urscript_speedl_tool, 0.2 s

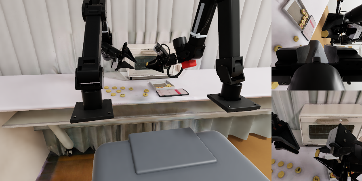R 65 210 804, -92 30 25, -17 27 -95, 24. L -11 206 812, 86 43 -29, 33 -89 -32, 39. Camera 352, 0 40 92, 100 0 0

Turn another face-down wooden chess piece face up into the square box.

speedl(in_tool([0.105, -0.015, -0.004, 0.01, 0.87, -1.44]), a=5) # right
rq_move(213) # right
speedl(in_tool([-0.031, -0.130, -0.012, 0.95, -0.86, 1.22]), a=5) # left
rq_move(134) # left
